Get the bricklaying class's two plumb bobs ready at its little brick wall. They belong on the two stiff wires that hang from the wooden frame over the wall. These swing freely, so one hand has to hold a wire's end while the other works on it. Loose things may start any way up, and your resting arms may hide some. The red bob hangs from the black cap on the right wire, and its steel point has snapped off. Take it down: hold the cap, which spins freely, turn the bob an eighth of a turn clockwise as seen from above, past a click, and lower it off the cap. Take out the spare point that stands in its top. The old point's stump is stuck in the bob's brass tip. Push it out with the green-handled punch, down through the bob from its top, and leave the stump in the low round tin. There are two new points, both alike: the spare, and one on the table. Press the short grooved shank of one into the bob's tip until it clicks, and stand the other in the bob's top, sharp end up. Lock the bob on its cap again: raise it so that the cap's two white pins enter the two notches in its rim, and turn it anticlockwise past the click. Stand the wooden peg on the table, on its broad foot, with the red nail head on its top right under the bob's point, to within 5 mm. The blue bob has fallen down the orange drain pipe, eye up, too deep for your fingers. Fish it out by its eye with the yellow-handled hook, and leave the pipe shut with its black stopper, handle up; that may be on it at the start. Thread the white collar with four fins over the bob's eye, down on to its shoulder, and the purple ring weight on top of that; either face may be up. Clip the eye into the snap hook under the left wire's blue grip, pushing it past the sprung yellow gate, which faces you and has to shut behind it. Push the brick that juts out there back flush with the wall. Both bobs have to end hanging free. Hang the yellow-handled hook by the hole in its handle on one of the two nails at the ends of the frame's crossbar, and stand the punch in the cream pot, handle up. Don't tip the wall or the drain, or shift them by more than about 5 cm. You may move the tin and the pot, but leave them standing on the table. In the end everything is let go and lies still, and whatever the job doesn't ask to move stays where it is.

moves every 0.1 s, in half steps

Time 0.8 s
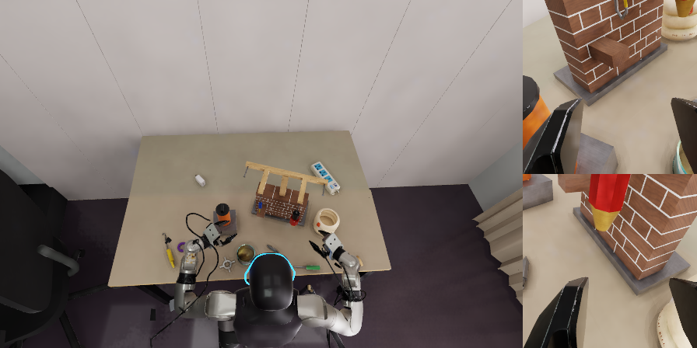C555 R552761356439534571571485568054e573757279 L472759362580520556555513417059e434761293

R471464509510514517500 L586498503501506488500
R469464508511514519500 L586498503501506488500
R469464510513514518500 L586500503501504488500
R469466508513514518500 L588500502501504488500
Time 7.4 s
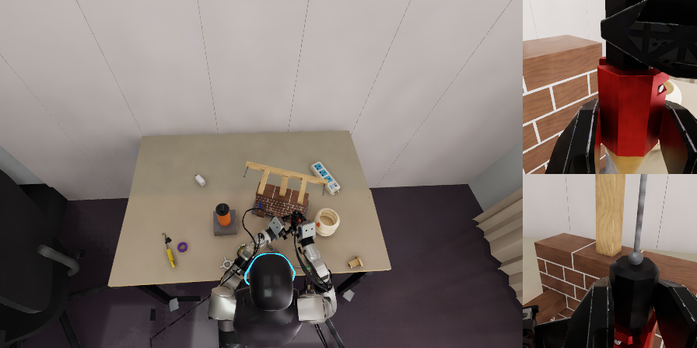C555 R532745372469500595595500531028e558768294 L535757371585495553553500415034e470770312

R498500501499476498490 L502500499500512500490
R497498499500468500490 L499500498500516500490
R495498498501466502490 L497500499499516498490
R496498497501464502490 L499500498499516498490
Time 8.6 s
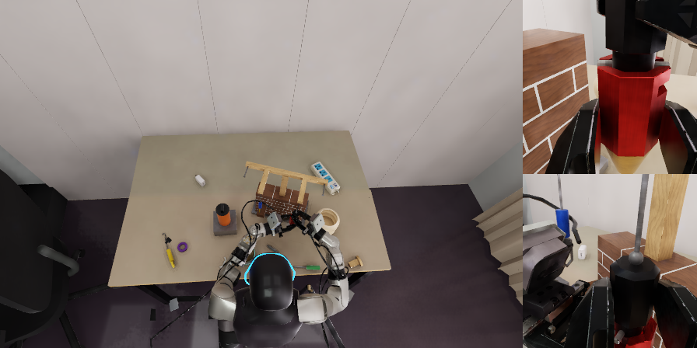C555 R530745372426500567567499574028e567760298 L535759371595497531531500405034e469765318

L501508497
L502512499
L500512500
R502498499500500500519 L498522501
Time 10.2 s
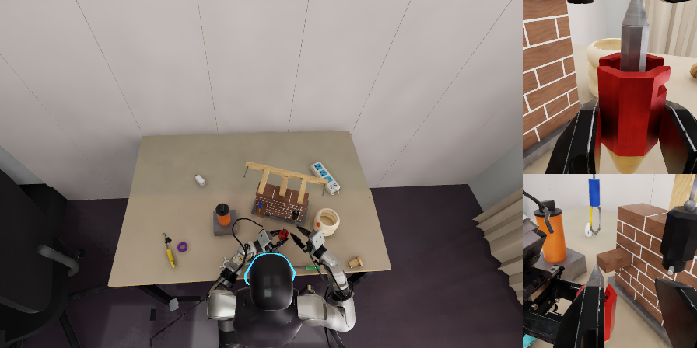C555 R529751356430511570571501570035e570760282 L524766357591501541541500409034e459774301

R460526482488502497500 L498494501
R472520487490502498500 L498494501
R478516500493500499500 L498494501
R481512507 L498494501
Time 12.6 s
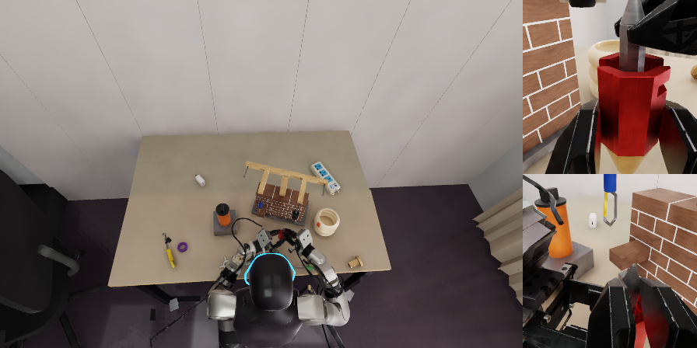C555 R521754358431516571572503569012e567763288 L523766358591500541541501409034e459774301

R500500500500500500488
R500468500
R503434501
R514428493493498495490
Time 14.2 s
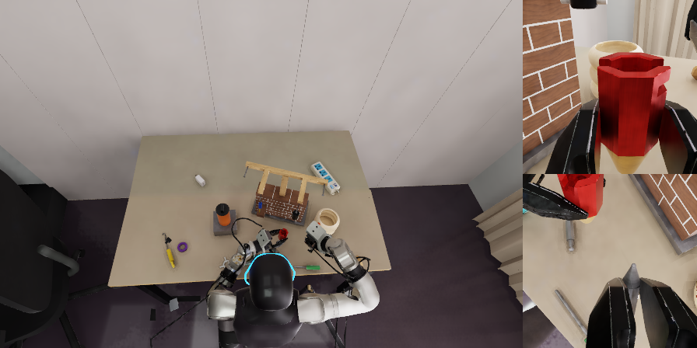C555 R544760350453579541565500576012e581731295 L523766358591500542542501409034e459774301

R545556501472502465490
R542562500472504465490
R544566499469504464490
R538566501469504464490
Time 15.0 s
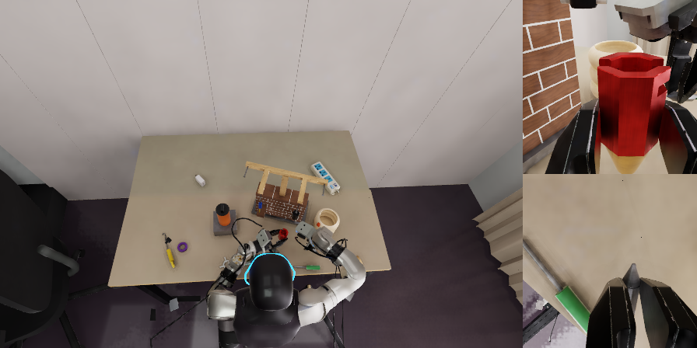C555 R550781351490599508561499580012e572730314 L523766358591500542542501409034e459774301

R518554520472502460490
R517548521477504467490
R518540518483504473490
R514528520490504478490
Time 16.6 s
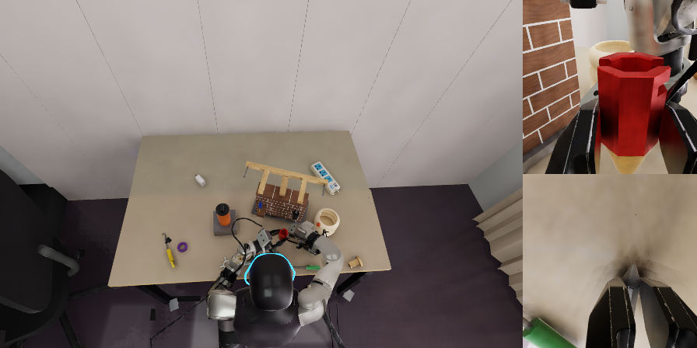C555 R551796354513599489560501580013e558734326 L523766358591500542542501409034e459774301

R504498509
R505496511
R503496507
R503498505
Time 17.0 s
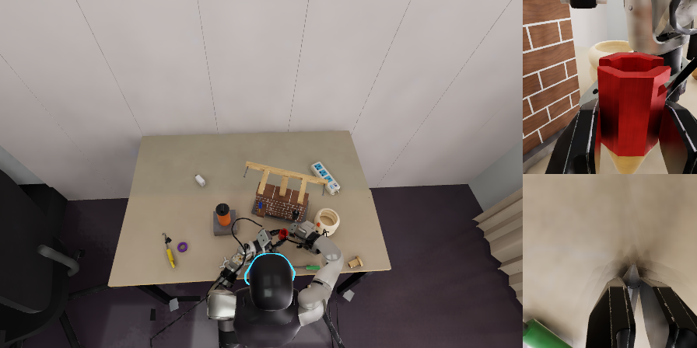C555 R551796355513599490560499580013e558734326 L523766358591500542542501409034e459774301

R500498504
R499498503
hold
hold
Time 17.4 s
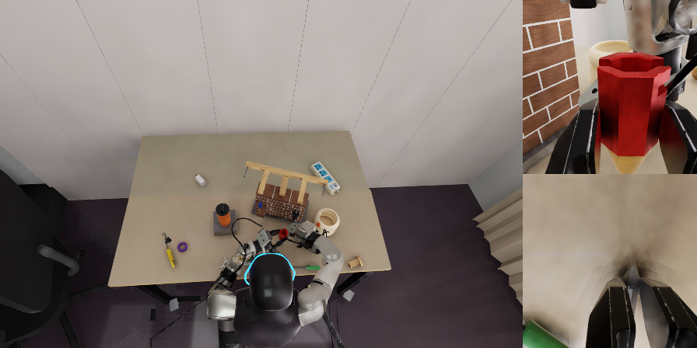C555 R551796355514599491560499580013e558734326 L523766358591500542542501409034e459774301

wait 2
R500498500498500501514
R500498500498500501514
R501500502500498500511
hold
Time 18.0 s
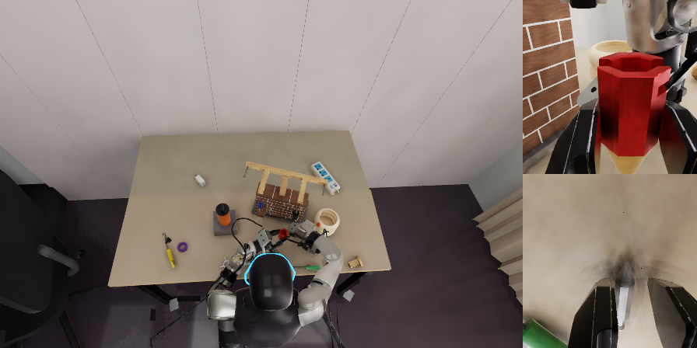C555 R551796355513599491560499580025e558734326 L523766358591500542542501409034e459774301

hold
hold
hold
R503470496502498504500
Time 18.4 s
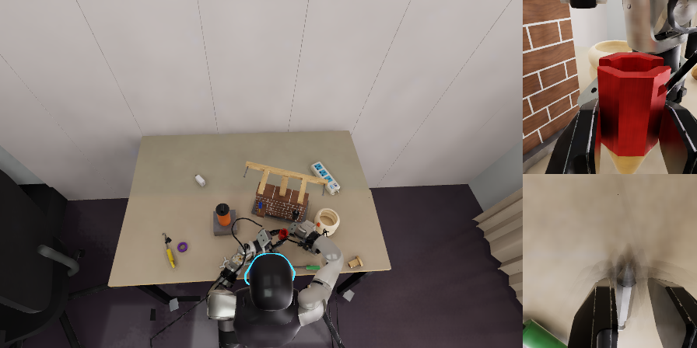C555 R551796356513599491560499580025e559733326 L523766358591500542542501409034e459774301

R504440494502494508500
R507448481504484518500
R509474469503476525500
R507490463507470532515
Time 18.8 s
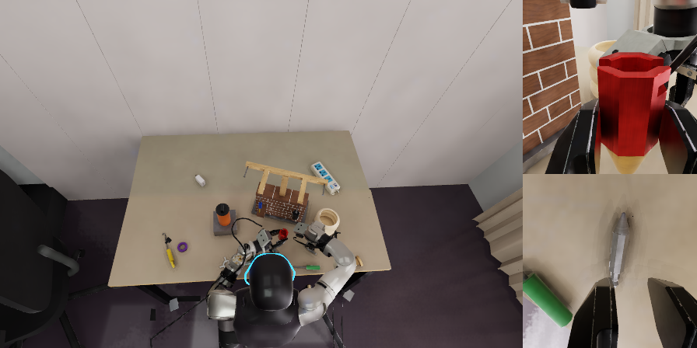C555 R556788352505600495554501584028e568727319 L523766358591500542542501409034e459774301

R500490467510466535515
R495490462512466534508
R493488461512466534500
R487490460513466536500
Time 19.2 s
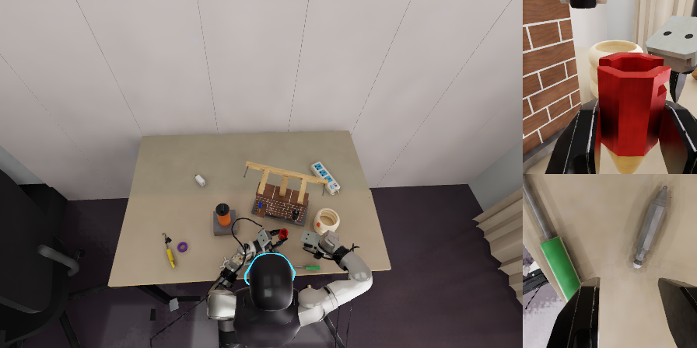C555 R559787345487599500537505593039e577724307 L523766358591500542542501409034e459774301

R486490462514466533500
R482492476509476524500
R484496481509478522500
R489500481508480521500
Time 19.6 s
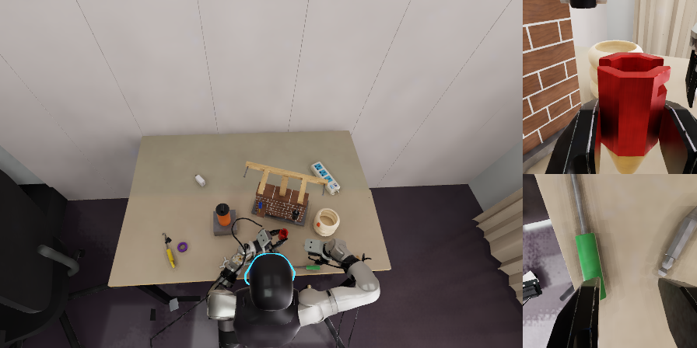C555 R557786339473596502521504598039e579721299 L523766358591500542542501409034e459774301

R496500478508482521500
R495500485505488515500
R498502486504490513500
R500504487504490513500
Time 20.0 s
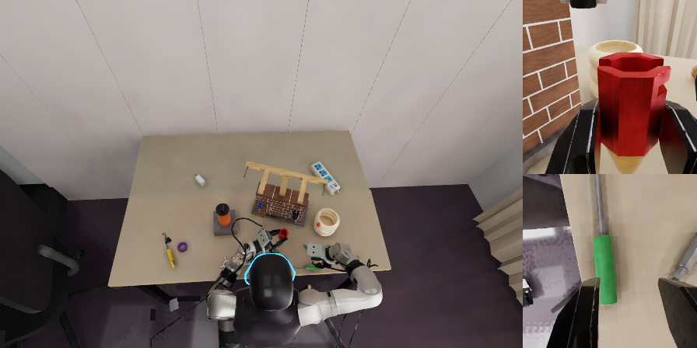C555 R556787337464593503512501599039e580720296 L523766358591500542542501409034e459774301

R503506483504488513500
R503506483505488515500
R503504488505492511500
R504500494503498505500
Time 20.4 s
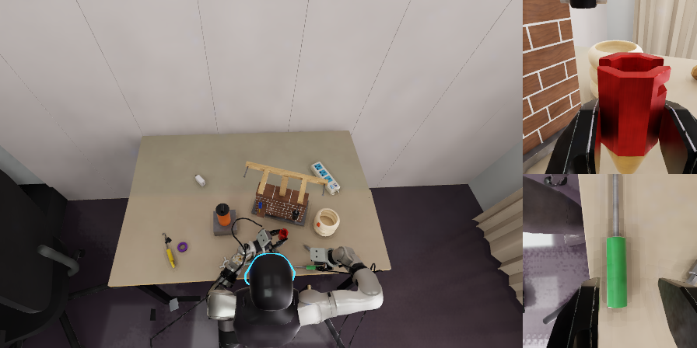C555 R556787335457590503504499600039e580720295 L523766358591500542542501409034e459774301

R505500496
R505502496
R505502496
R505502496
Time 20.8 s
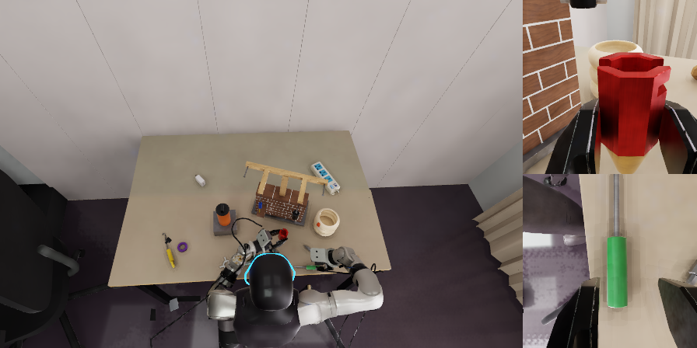C555 R556788334457590503504499600039e580720294 L523766358591500542542501409034e459774301

R503500496
hold
hold
hold
hold
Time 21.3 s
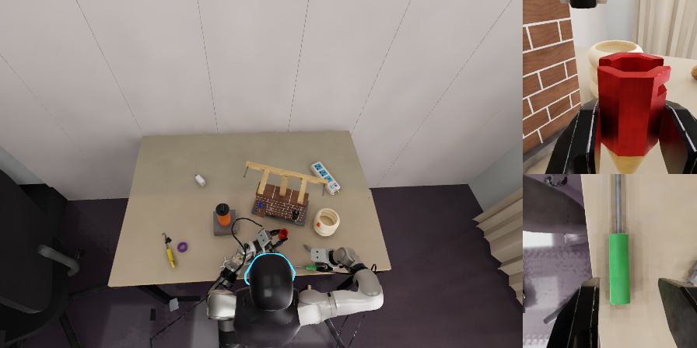C555 R557788334457590503505499600039e580720294 L523766358591500542542501409034e459774301

R496514500
R490530498500498500500
R485542496500494500500
R488546493499494498500
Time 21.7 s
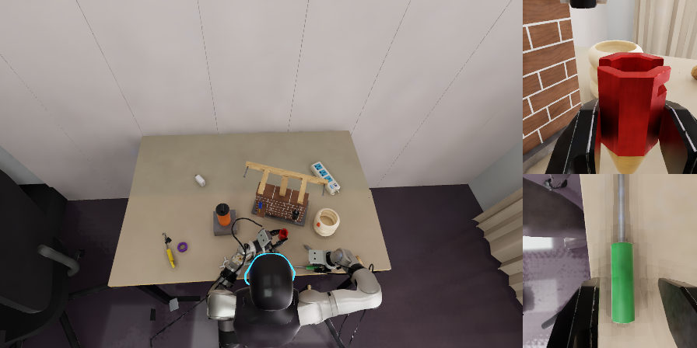C555 R554792334456590503504499600039e580723296 L523766358591500542542501409034e459774301

R492534493
R496524495
R498514496499498498460
R500508496497498499460
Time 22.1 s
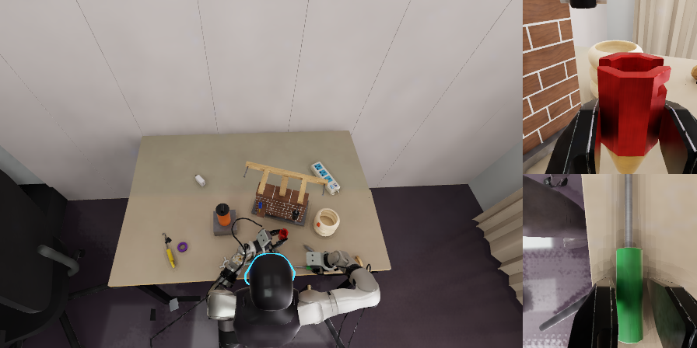C555 R553796333456590503503499600020e580725297 L523766358591500542542501409034e459774301

R501504497499498498475
R501504497499498498485
R501504497499498498485
R500504496497498499485
R495476498501496497490 L472508493496504502490
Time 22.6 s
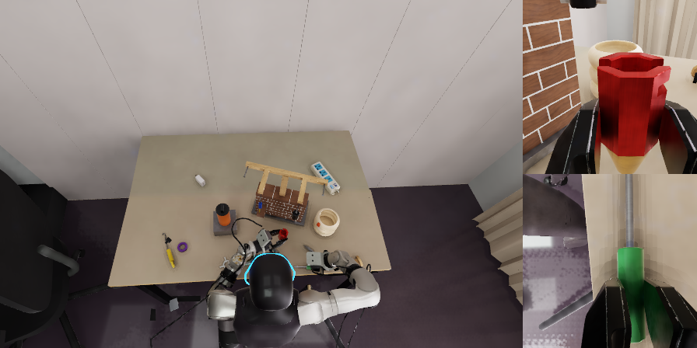C555 R553796334456590503503499600016e580725297 L523766358591500542542501409034e459774301

R490448503505494496490 L443516488492506506490
R485436505505494496490 L431514486492506506490
R469444515510488493490 L431508486491506504490
R458452518515482490490 L428508484491508504490
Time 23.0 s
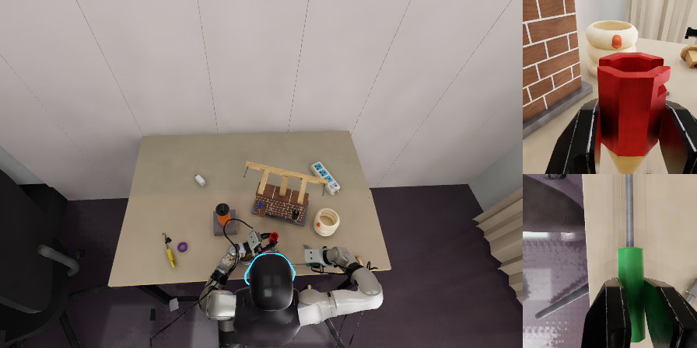C555 R551786335461592504498495600016e580720295 L512770354593507537537497407034e451772297

R459460517516480488490 L430508489491506504490
R462460518517480485490 L429508490491506504490
R459458522519480484490 L425510487489506505490
R461462521518480487490 L426514489489504505490
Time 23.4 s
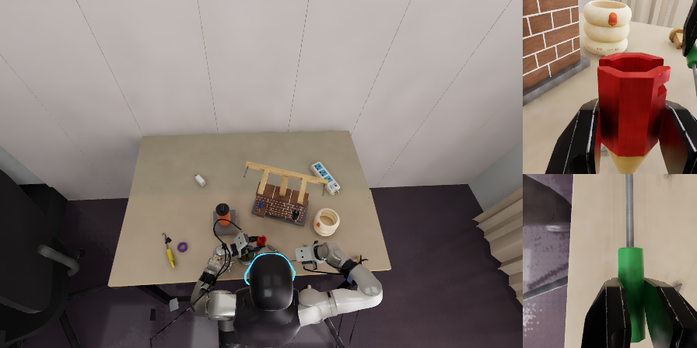C555 R544780338468594508485486598016e580719297 L500772351594513531532492406034e443769294

R462462518518480487490 L426512489491506504490
R460458519519480484490 L420512490491506504490
R462460518517480485490 L423512493492504506490
R461456521521478483490 L453504498
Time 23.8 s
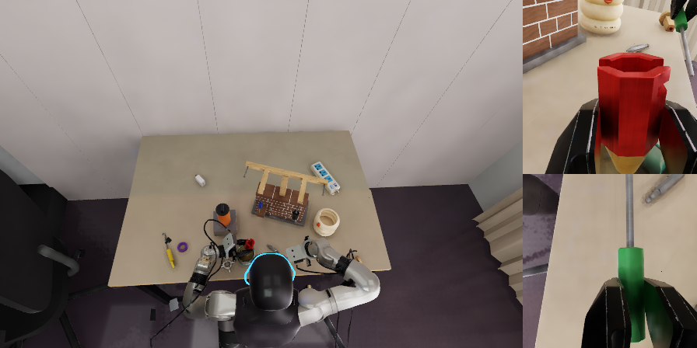C555 R537773341475596514471479593016e578719302 L489775349595518526528487405034e438766292

R456450524524476482490 L477496502
R450444526528472480490 L487496504
R452444525529474477490 L487498506
R454444524529474477490 L487498506
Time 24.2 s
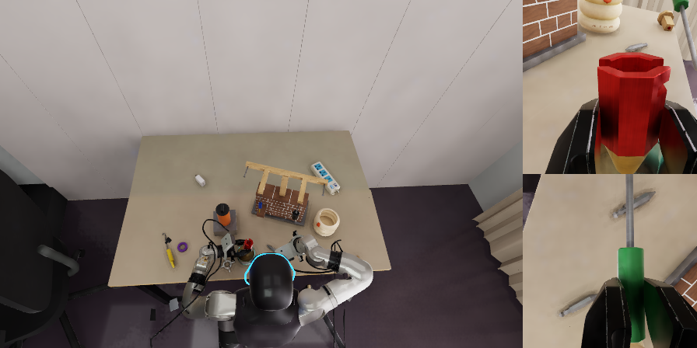C555 R527764344483595525451470582016e574718311 L488775349595518525528486405034e438766292

R453446523529474477490 L487498506
R455450522527474478490 L491496504
R455452522527474478490 L495498503
R456452524528474480490
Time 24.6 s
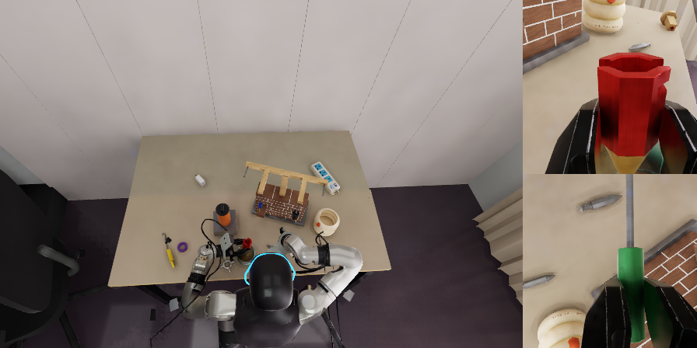C555 R518755347490592537433466566016e566713319 L487775349595518526529487405034e437765292

R455452526528476480490
R454454524528474480490
R453454523527474478490
R453456523527474478490e451448504
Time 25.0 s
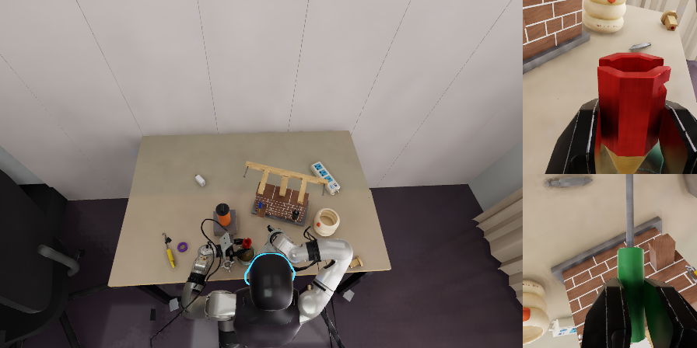C555 R510747351494586551419466548016e557707323 L487775349595518527529487405034e437765292

R451456523528472480490e450446497
R455462522525474479490
R454468520523474478490
R451462523527472478490
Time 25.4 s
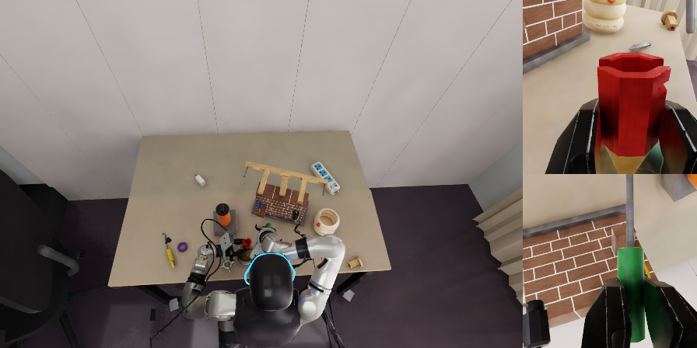C555 R501741354495578562408473528016e549699323 L487775349595518527529487405034e437765292

R451460523528472480490
R468472517521482488490e472470487
R470474517517484490490e472470484
R472480516514486489490
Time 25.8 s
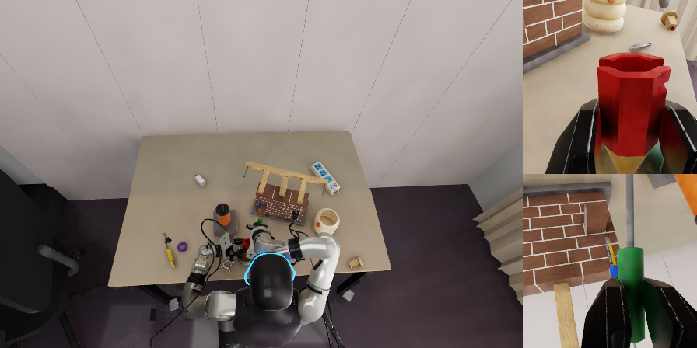C555 R496737356494571570403478514016e544695322 L487775349595518527529487405034e437765292

R469482515514484487490
R479482512514490491490
R484492508511494495490
R487502506508496498490
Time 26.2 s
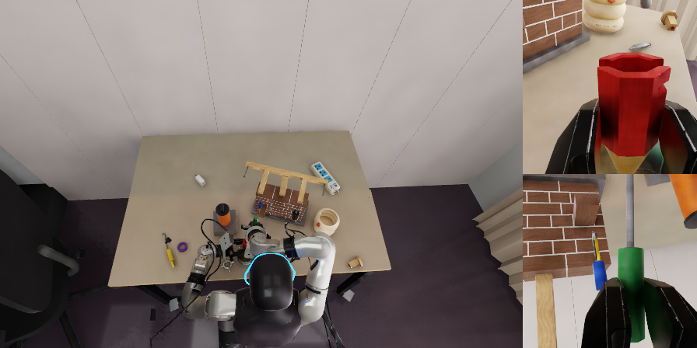C555 R492736357493568573401485505016e540694322 L487775349595518527529487405034e437765292

R488504503508496498490
R490506503506496499490e487494495
R488506503506496499490
R490508503506498499490
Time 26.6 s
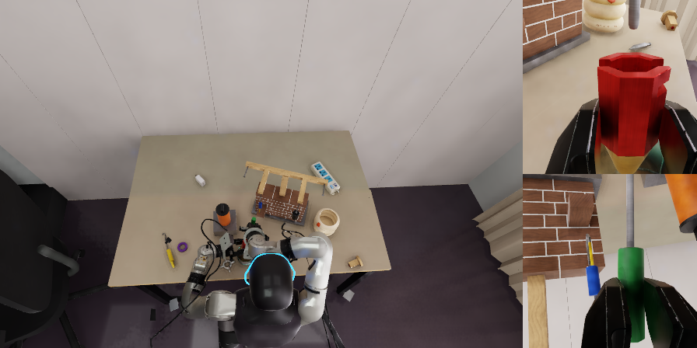C555 R490738357492566574401486503016e537694322 L487775349595518527529487405034e437765292

R492506502
R495498503
R495494504
R495492504
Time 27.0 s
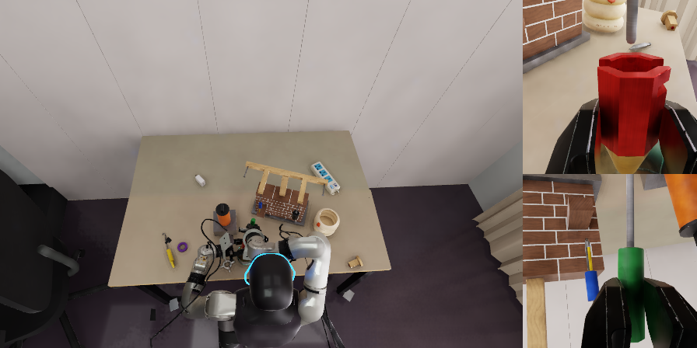C555 R490740357493566575401486502016e536694322 L487775349595518527529487405034e437765292

R497492504
R497492504
R497494504
R497494504
R499496503
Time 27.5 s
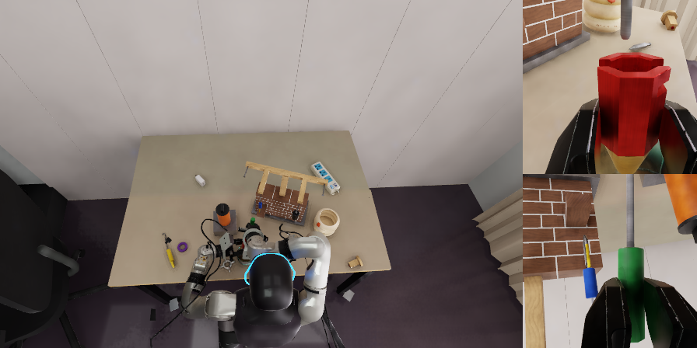C555 R489739358492565576401485502016e536694322 L487775349595518527529487405034e437765292

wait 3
R497510495497498499490
R496518491
R491540486
R491558486
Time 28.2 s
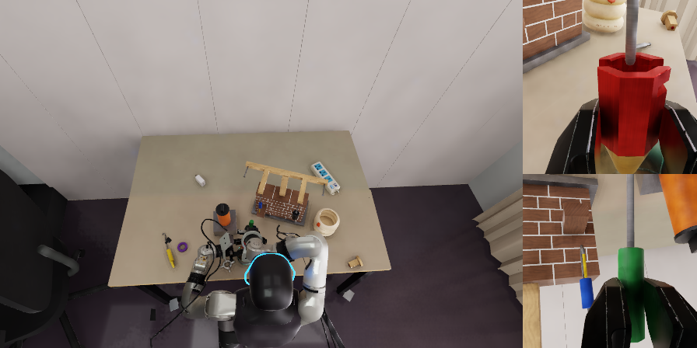C555 R488743356492566575401486501016e534695323 L487775349595518527529487405034e437765292

R492564488498502501490
R496556491
R497540495
R498530496
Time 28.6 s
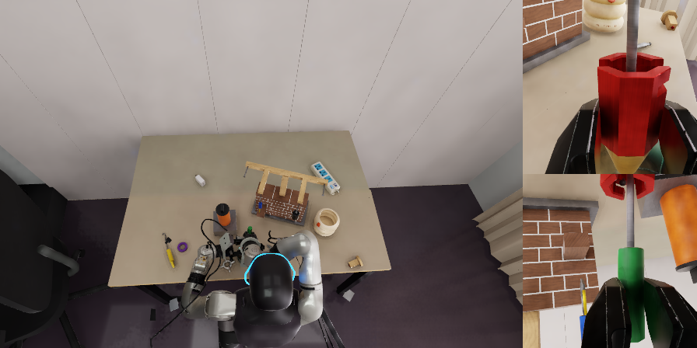C555 R487752354492566575401487501016e528700326 L487775349595518527529487405034e437765292

R498528496
R497528495
R497526495
R498522496
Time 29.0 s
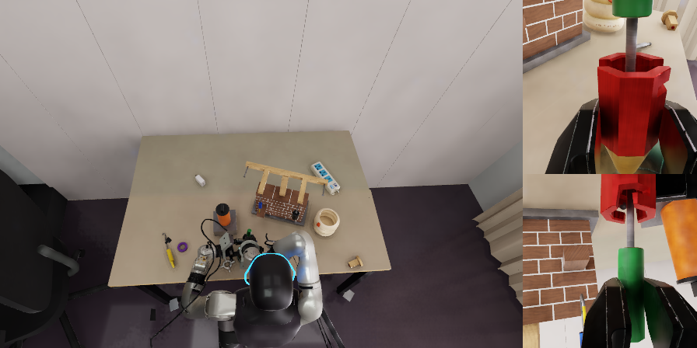C555 R486757354492566575401486502016e525703327 L486775349595518527529487405034e437765292

R498518496
R498520496
R497522495 L502496499
R498518496
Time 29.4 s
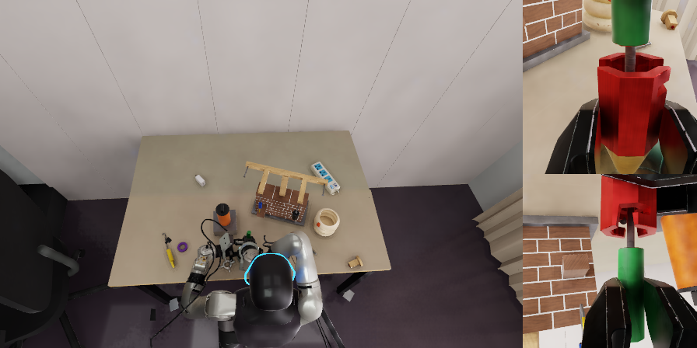C555 R486760353492566575401486502016e523705327 L486775349595518527529487405034e437765292

R501510497
R502506499
hold
hold
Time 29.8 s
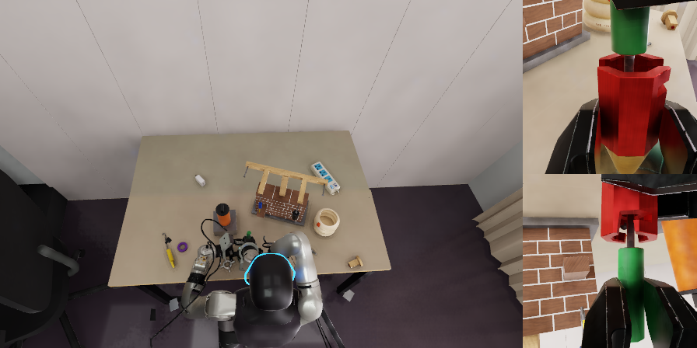C555 R486760353492566575401486502016e523705327 L487775349595518527529487405034e437765292

hold
hold
hold
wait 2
R505464506
